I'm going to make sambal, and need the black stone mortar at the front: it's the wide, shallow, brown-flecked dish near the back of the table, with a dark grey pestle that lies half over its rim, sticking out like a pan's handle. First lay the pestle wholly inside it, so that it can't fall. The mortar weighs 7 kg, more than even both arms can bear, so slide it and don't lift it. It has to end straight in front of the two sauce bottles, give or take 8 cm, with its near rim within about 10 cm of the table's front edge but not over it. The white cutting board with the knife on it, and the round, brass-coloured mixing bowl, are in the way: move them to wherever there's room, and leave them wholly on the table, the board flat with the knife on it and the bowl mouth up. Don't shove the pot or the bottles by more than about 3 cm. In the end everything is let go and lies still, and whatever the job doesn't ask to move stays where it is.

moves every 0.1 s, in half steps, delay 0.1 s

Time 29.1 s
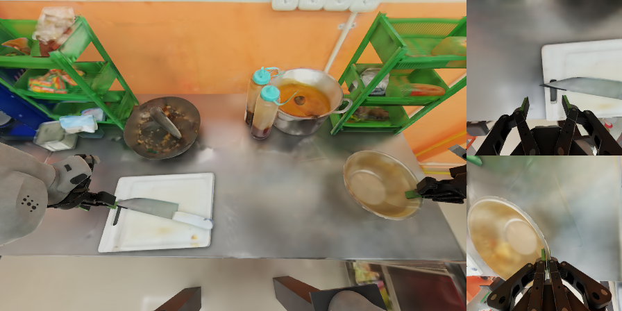C561 R640639289470595511589532467005e595495227 L393644283501600500600499503078e422493211

R528532511 L511496457
R528532511 L511496457
R530532512 L511496457
R530534512 L509496461
R532530513 L506496468
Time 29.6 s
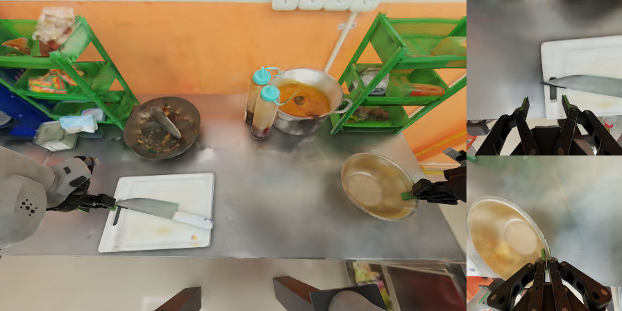C561 R640642289469594511589533467005e595496232 L394644281501600500600499503078e422493209

R532524511 L506498479
R532518511 L504500491
R530514512
R530512512 L500504504
R528512511 L498504506
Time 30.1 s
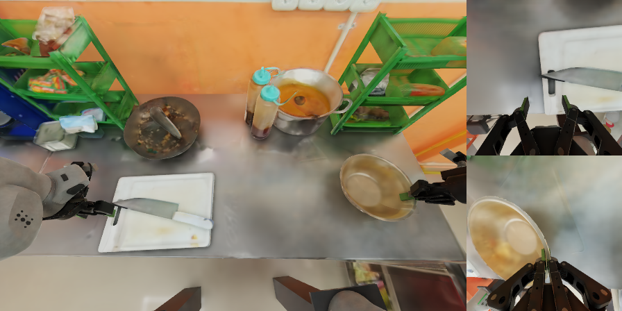C561 R641644289470595511589532467005e595497234 L395643277500600500600500502078e424492205

R525514508 L498504506
R517514505 L498504506
R510510502 L498504506
R502506501 L498504506
L498504506
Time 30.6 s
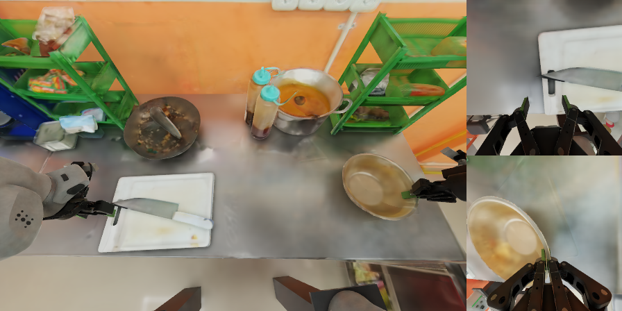C561 R644646291471595511590531469005e595498238 L395643277500600500600500502078e424492205

R496502494 L498504506
R496502494 L498504506
R496502494 L498504506
R496502494 L498506504
R496502494 L499506502
R496502494 L500506500
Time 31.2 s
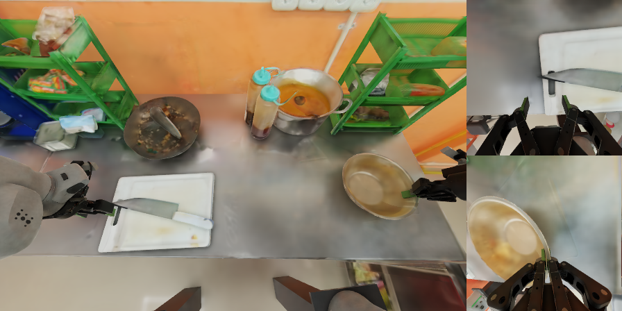C561 R644646291471595511590531470005e595499238 L395643278500600501600500502078e424492206

R496502494 L500504500
R496502494
R496502494
R496502494
R498502495
